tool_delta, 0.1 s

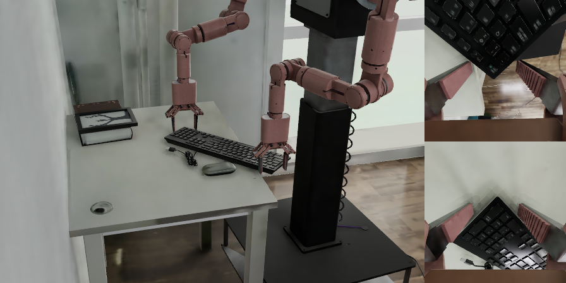R -103 852 1776, -1 100 -1, 98 1 22, 75. L 194 853 1475, 0 100 -1, 98 0 21, 74. Base. Head 0 52. Camera 867, 0 45 89, 100 0 0

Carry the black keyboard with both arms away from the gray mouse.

R501497501501500501473 L498499501500499500475 B500500500 E500500
